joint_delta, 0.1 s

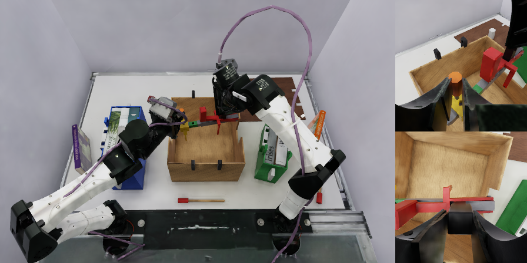R joints 42 98 117 -73 19 24, 315 -81 303, 64 13 -76, 19 -98 0, 26. L joints -47 57 48 9 -12 1, 282 65 317, 83 -56 -1, -56 -83 -1, 14. Camera -162 15 944, 51 -1 -86, -1 -100 0

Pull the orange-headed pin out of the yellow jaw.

R500501501504498501474 L500500500500500498486
